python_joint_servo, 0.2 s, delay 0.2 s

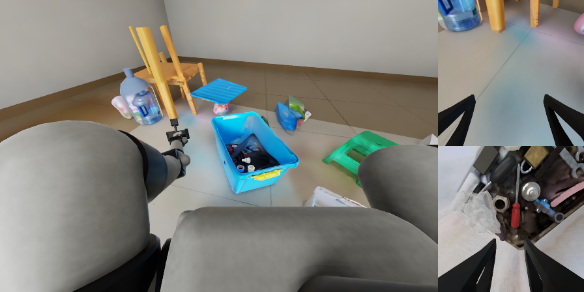R joints -10 93 -65 -76 -20 -23 -11, 134 -562 106, -1 0 -100, 100 7 -1, 36. L joints -30 -3 28 -40 -8 7 -2, 718 346 206, 85 24 -47, 27 -96 0, 89. Torso joints 15. Base. Camera 63 59 751, 70 1 -71, 1 -100 -1
right.servo_j([-0.178, 1.631, -1.142, -1.322, -0.350, -0.396, -0.193])
right.gripper.move(0.036)
left.servo_j([-0.516, -0.050, 0.485, -0.702, -0.146, 0.118, -0.044])
left.gripper.move(0.089)
torso.move(0.015)
base.move(0.000, 0.000, 0.000)

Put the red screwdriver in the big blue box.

right.servo_j([-0.120, 1.498, -1.053, -1.190, -0.367, -0.410, -0.207])
right.gripper.move(0.035)
base.move(0.000, 0.000, -0.001)
